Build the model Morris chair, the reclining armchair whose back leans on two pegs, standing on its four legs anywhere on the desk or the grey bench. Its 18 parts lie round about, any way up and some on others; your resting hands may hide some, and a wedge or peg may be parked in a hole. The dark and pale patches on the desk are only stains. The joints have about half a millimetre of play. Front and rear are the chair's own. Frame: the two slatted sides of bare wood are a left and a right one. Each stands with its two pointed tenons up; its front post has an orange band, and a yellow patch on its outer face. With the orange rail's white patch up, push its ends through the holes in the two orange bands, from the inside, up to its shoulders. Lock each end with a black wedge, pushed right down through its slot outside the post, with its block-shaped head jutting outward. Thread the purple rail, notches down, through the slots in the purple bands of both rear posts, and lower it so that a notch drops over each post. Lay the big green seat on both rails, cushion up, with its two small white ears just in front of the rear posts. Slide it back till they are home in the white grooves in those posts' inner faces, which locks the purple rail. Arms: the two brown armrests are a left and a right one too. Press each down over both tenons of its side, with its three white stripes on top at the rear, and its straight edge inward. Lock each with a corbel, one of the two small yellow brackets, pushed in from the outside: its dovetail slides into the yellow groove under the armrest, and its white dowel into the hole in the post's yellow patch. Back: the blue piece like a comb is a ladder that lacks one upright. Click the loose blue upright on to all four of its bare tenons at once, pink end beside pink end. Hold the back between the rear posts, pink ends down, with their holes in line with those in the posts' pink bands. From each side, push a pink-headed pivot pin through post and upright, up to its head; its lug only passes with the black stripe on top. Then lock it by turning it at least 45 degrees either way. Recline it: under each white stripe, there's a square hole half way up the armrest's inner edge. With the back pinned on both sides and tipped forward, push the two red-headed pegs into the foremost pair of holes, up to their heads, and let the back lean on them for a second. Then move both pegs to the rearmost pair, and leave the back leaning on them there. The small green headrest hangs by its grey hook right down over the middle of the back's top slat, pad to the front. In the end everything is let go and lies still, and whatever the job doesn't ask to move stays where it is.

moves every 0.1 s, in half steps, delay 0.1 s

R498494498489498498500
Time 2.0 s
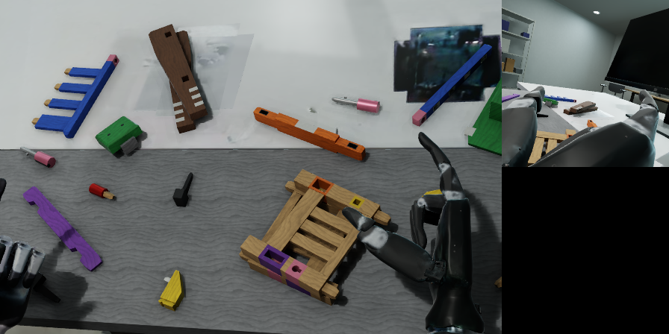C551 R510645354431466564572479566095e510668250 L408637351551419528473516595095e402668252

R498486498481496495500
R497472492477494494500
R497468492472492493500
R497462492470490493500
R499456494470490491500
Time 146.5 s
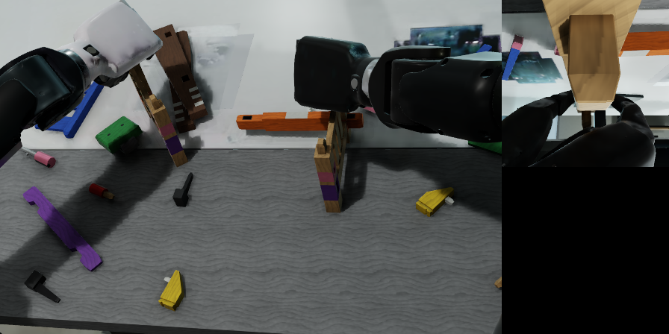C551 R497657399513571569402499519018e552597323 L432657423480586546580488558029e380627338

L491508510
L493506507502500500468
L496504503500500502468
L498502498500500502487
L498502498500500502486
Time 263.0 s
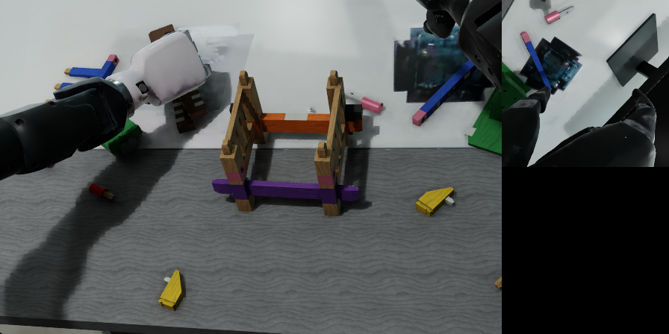C551 R521625404495578562452444568084e567610307 L442672432480570568596499529047e395618347

R572510563503552504500e432564530
R579530545497554507500e429562524
R578550527492556512500e428560520
R574572508486556515500e428556516
R565590491482552515500e429554510
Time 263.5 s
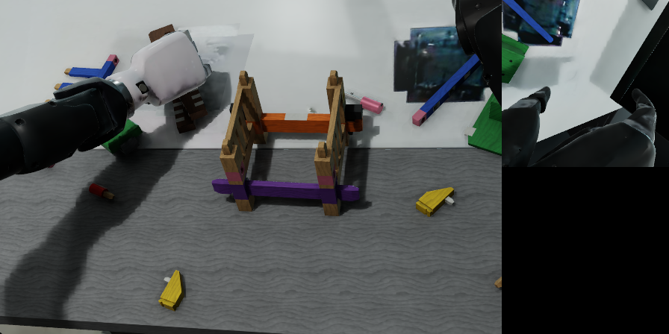C551 R544627417527577558489443581084e552623313 L442672432480570568596499529047e395618347

R554604474479550518500e430550508
R542614460475548519500e432546504
R526618453472542517500e435540501
R512614449474536517500e441536500
R503606447476532516500e447530497
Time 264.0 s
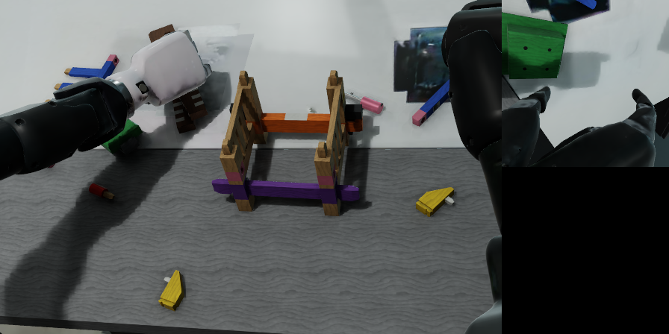C551 R560649410538588528530460586084e537633315 L442672432480570568596499529047e395618347

R496596450476526514500e453526496
R491580457480520512500e461520497
R488560466486514511500e471516497
R490538477491508506500e481512495
R494522489496504503500e491508497
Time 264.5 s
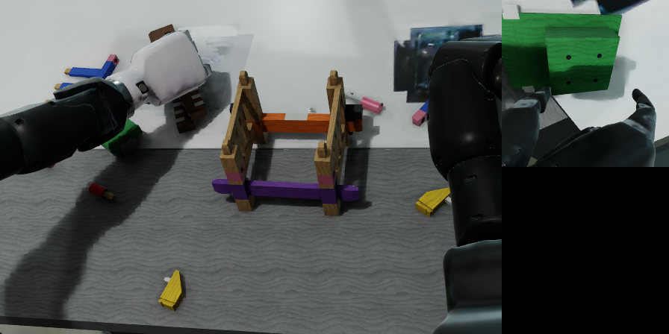C551 R561666400534594507549476584084e529637315 L442672432480570568596499529047e395618347

R495512495
R497508496
R497508496
R497508496
R497508496
R499506496
R500504498
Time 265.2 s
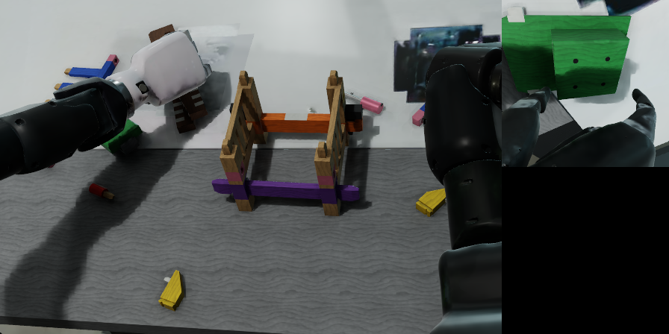C551 R561668399533594506550477584084e528638315 L442672432480570568596499529047e395618347

hold
hold
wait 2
R502508502
R503516504
R502516502
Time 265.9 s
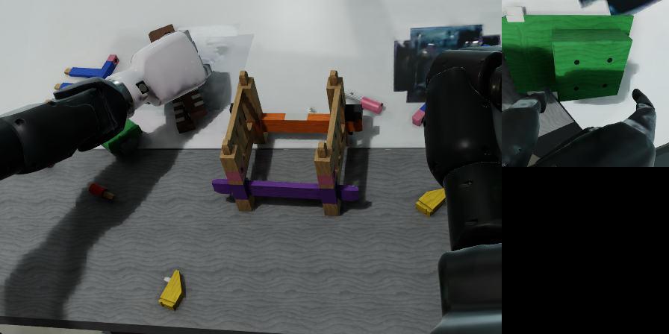C551 R561669399533594505550477584084e527638315 L442672432480570568596499529047e395618347

R501514504
R501508504e474502504
R502508502e472502505
R493512505501498506500
R495510505
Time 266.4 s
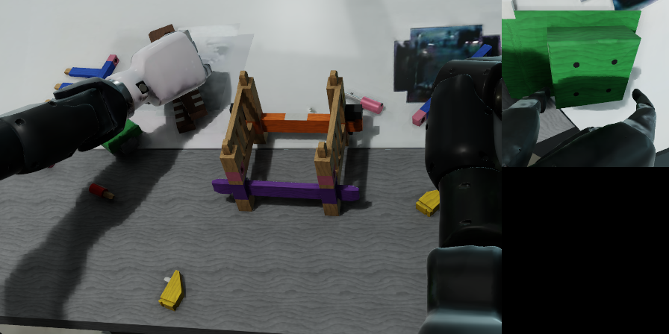C551 R563673399533594505551478583084e524639315 L442672432480570568596499529047e395618347

R501504504500498500460
R500504502500498500460e489500504
R498502502500500500460e488500502
R494502501498500502460
R494502501498498502460
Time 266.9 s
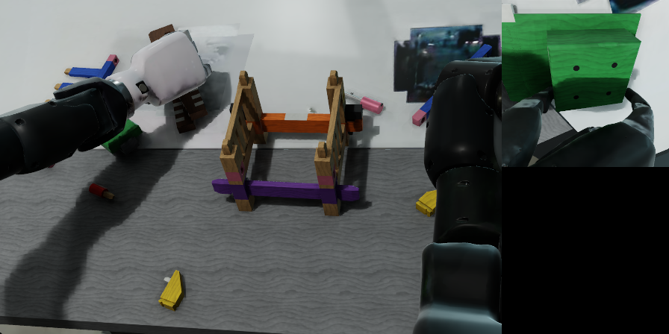C551 R563673399533594506551477583073e522638316 L442672432480570568596499529047e395618347

R496500501
R498500500
hold
hold
R502482500
R504464499500500498490
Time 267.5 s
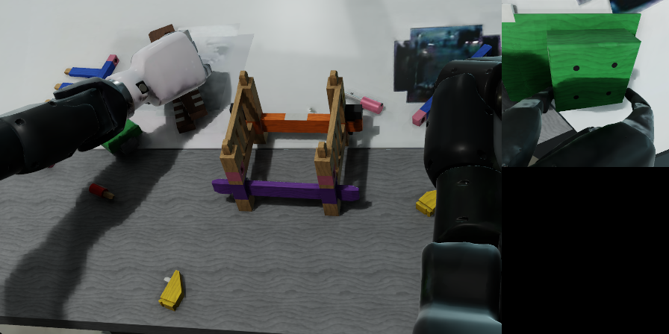C551 R562673399533594505550478584073e522638316 L442672432480570568596499529047e395618347

R508470501
R509482503e492498503
R509490503e492498503
R505492503
R501490506
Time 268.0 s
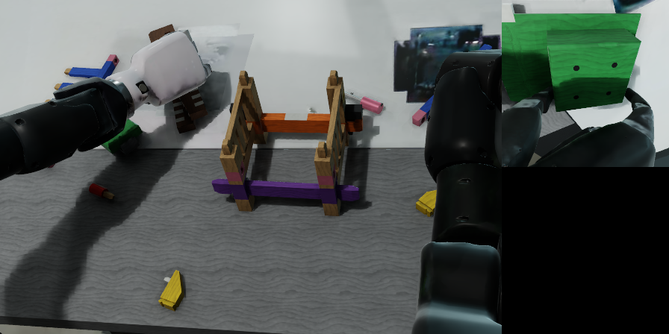C551 R563671398532595503551480584073e522638316 L442672432480570568596499529047e395618347

R503490506
R505490503
R504492501
R504496501
hold
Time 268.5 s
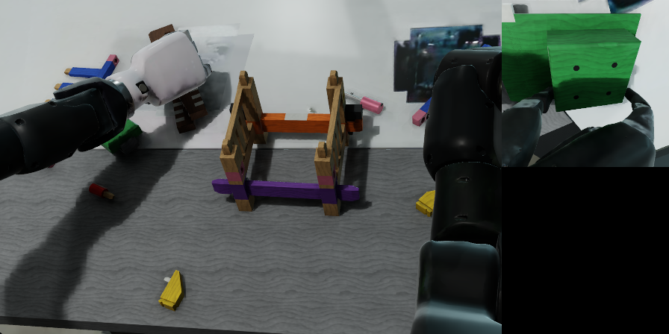C551 R562670399533594505550478584073e522638316 L442672432480570568596499529047e395618347

hold
R490490504502498500490e496502499
R466464514506490499490e486506498
R435430521512482498490e473508497
R412410521516476497490e461512495
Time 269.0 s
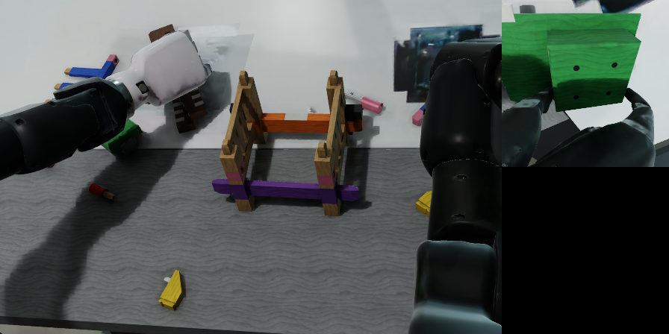C551 R560664401533594509547475585073e520638316 L442672432480570568596499529047e395618347

R405406514515476495490e458512493
R417420502514480498490e462510494
R445448497510486498490e475508494
R475482496504494499490e487506496
R491504495
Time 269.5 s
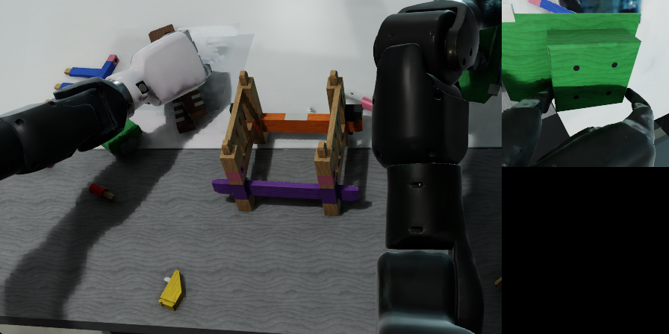C551 R542643404533591525532464587073e513640315 L442672432480570568596499529048e395618347

R497510494
R497508496
R498508498
R498506498
R500506498
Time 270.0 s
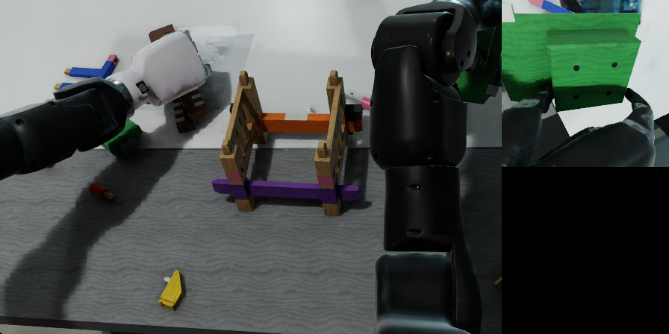C551 R542644403533591525532464588073e513640315 L442672432480570568596499529048e395618347

R500504498
hold
hold
hold
R487496496499498504490e496500501
R455488483494490515490e490502500
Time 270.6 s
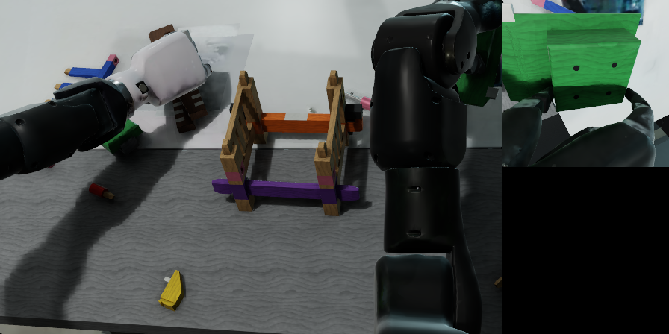C551 R542644403533591524532465588073e512640315 L442672432480570568596499529048e395618347

R417476467492480526490e483504497
R399464454493474528490e479506495
R406462451495474521490e479504495
R437470464498480513490e483504497
R469486483499490506490e496502499
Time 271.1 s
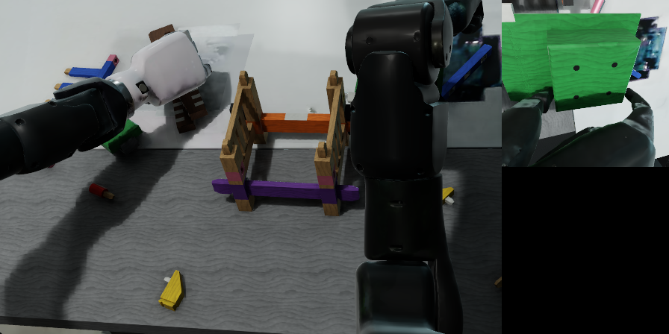C551 R523639393513597520520477595073e508641314 L442672432480570568596499529048e395618347

R483496497501498506490e526504500
R490494502e549506500
R498496502e553506499
Re553506499
Re553506499
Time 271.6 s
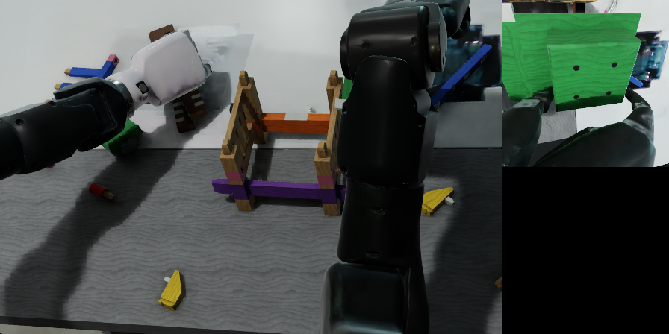C551 R520638391510597520518478596073e501641314 L442672432480570568596499529048e395618347

Re553506499
Re553506499
Re553506499
Re551506499
hold
L502482487
L506462475502502498500
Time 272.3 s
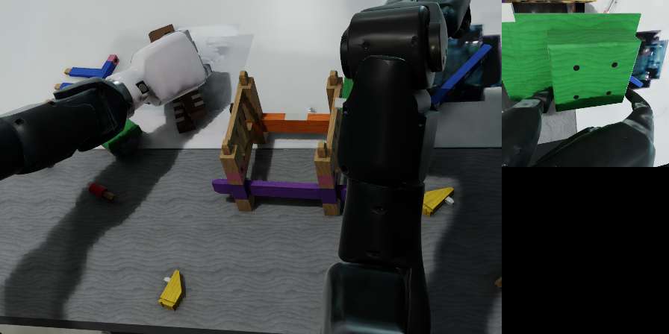C551 R520638392510597520519478596073e501641314 L443672431480571568596499529048e393617347

L508444462501508496460
L503434457503512493460
L503422447505518493482
L504420438505520493500
L507416434505520493500
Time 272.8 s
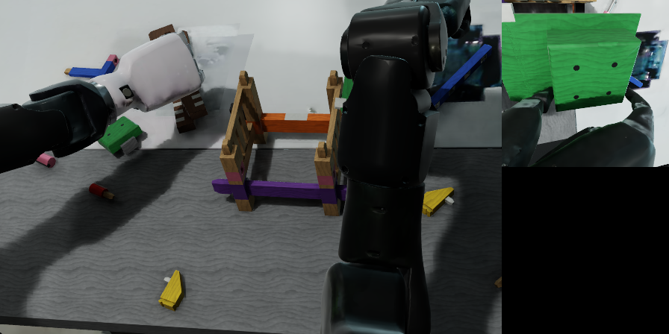C551 R520638392510597520519478596073e501641314 L445661419490572569598496518007e380610345

L509418432507518495500
L515434435510516496500e455480483
L520452438508514499500e469494485
L521470444504512499500
L526488439504510501500
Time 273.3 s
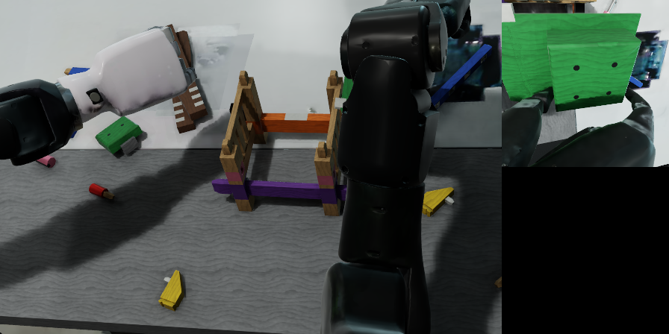C551 R520638392510597520519478596073e501641314 L450645403503568574600492504006e369604342

L530492436506508501500
L535496433504510499500
L535496433504508497500e501534492
L537492433506506497500e505544491
L537494433503506495500
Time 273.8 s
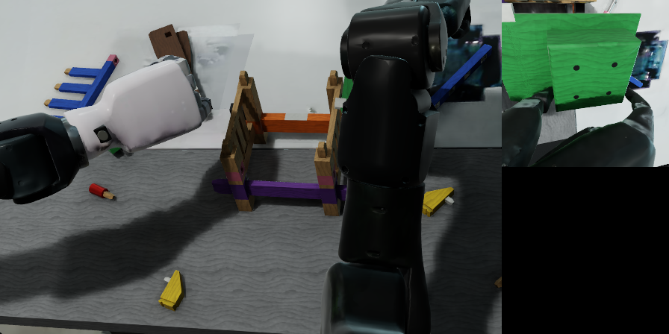C551 R520638392510597520519478596073e501641314 L456642388506563577600493498006e368607341

L537498433503506493500
L539496432505504491500
L538496435502504489500e522560488
L542524448495496493500e538578485
L542550462489488496500
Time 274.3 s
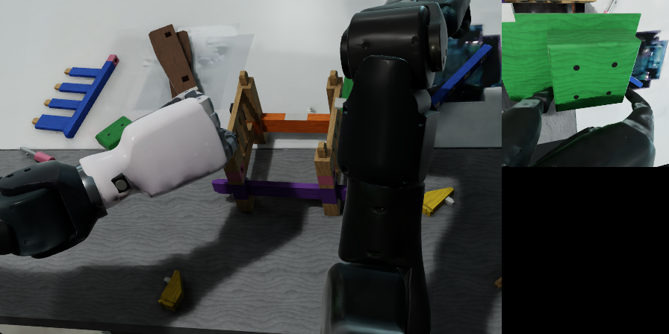C551 R520638392510597520519478596073e501641314 L465641374511559580599488495006e373617340

L541550467489490498500
L537556481488490502500
L532560497489486504500e552562481
L526556500489488506500e547558478
L523546502490492504500
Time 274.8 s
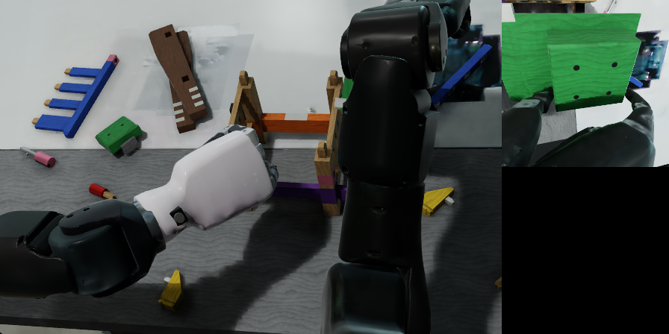C551 R520638392510597520519478596073e501641314 L472654370501566575599491507006e384631337

L518536511494494501500
L513528514496496503500
L512522510
L509512505e510518488
L507510505e508518488
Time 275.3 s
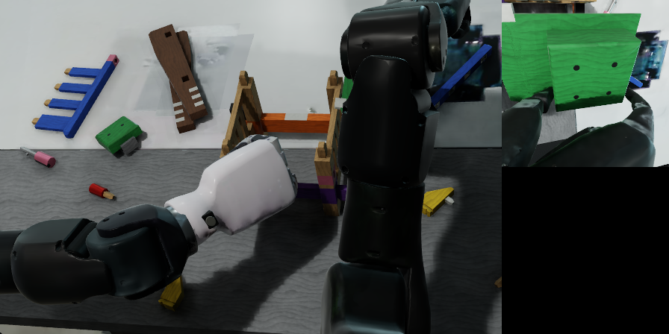C551 R520638392510597520519478596073e501641314 L475662373496569573599494511006e390636335

L505510507
L504512510
L504510510500498500500
L506510509
L506506509
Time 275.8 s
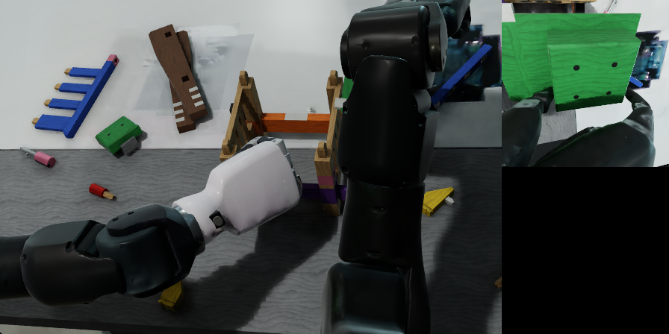C551 R520638392510597520519478596073e501641314 L476665374495569572599494512006e391639334

L505502505
hold
hold
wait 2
L500502500
L500508502502500498500
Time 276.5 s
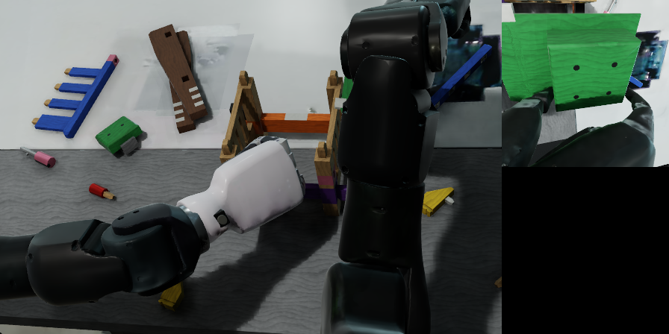C551 R520638392510597520519478596073e501641314 L477666375495569572599494512006e392639334

L500514500
L498516498
L500512498
L500510498
L500510498
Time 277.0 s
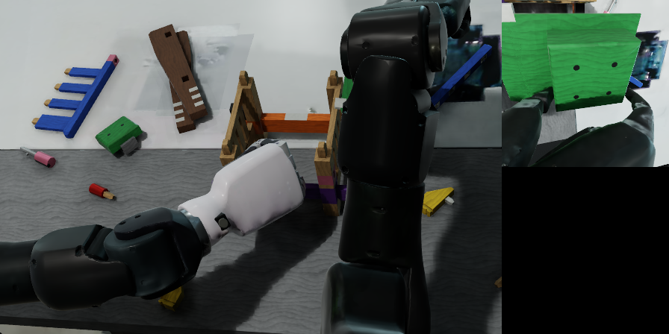C551 R520638392510597520519478596073e501641314 L477668376496569573599493512005e391640332

L499510496e500514486
L497512496e498516486
L495514493
L495514495
L495516495
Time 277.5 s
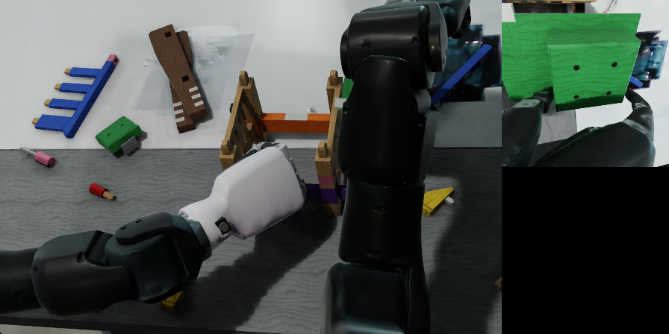C551 R520638392510597520519478596073e501641314 L477668376497568573599491512005e391642331

L495514495
L495514497
L495514497
L495514497
L493514497
L495514497
L495512497
L495512497
L493518495
L493522493
L493522493
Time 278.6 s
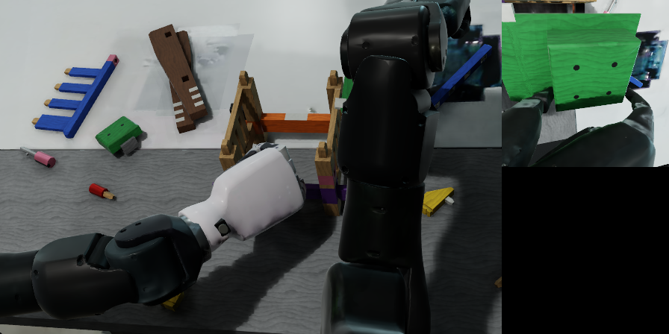C551 R520638392510597520519478596073e501641314 L477668376498567574599490512005e391643330

L495522493
L495522493497500505500
L493522493497500505500
L493520493495500505500
L493522493495500505500
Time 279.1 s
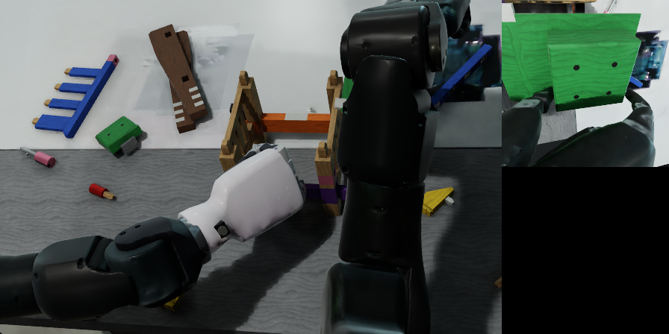C551 R520638392510597520519478596073e501641314 L477668376498567575599490512005e391643330

L494522491495500505500
L494520491495500505500
L495492495497500505500
L493464497
L496452490
L494446489
L491450485504502497540
L489454484504504497540
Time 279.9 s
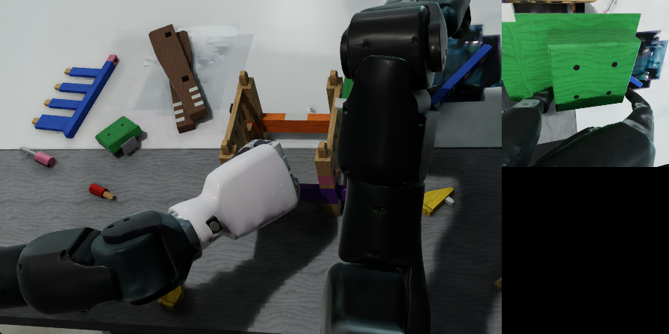C551 R520638392510597520519478596073e501641314 L475662372496568573599493512013e389640332

L484444489509508492528
L478432492514510487514
L468426503518510487508
L461426511520510488500
L464438514517506491500
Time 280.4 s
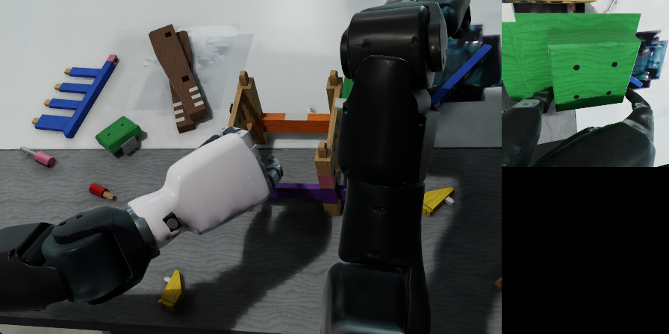C551 R520638392510597520519478596073e501641314 L471649369507562578599484503046e381636332

L461462535516500497500
L459478556516498501500
L455486567515496504500
R482500503 L454494573513494504500
R465502508498502502490 L460500572511492504500
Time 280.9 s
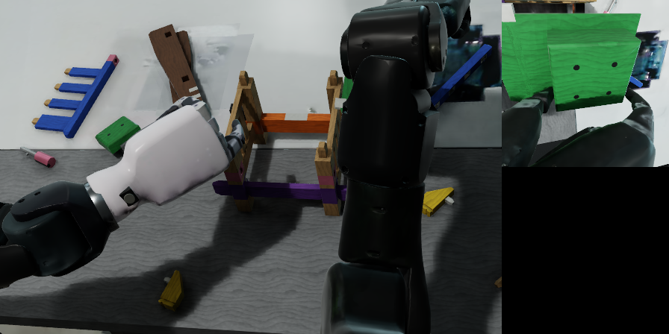C551 R520638392510597520519478596073e501641314 L462643379510553585599483500046e371630332

R451502510 L462504572509492507500
R435496513 L463504569507494505500
R427492512 L462502572505494505500
R423492511e463490498 L462502572505494505500
R427492511e465490498 L466506573503494504500e503494506
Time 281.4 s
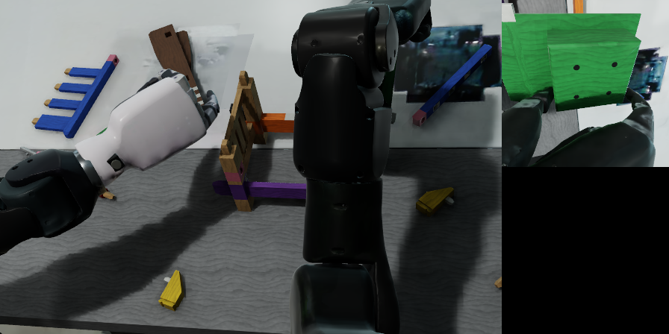C551 R509639394509598519521480596073e494639314 L453647395503549587599488503047e368627333

R436492507 L470510572498494502500e509498507
R440490506504498499490 L473514566496494503500
R444490506 L482524560492492501500
R450492503504498497490 L488530561490490502500
R454494502 L494534560490490502500
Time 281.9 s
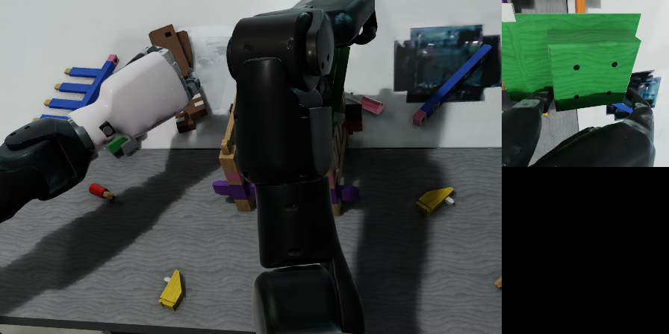C551 R496638395509598520520478596073e487637313 L445653411496552585599491510047e371626334

R464506502 L498536557488490500500
R474516500e497508492 L499538555484490501500
R484522499e503512491 L501534551486490500500
R493518497 L504514534494492499500
R498512498 L507510527494494499500
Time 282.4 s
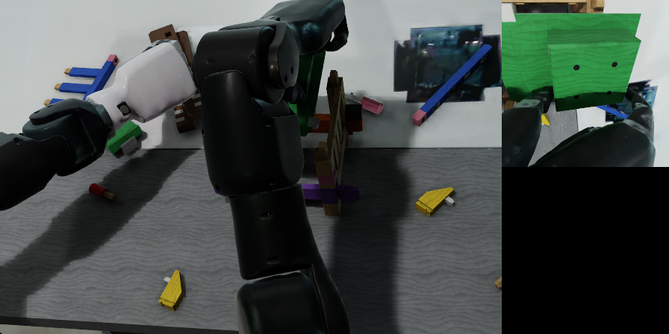C551 R489640395511597522519477595073e484638312 L442664424487561578598495520047e381627339

L506514525490494500500
L505512528492492499500
L506506523494494499500
L509502517
L508498513496498499500
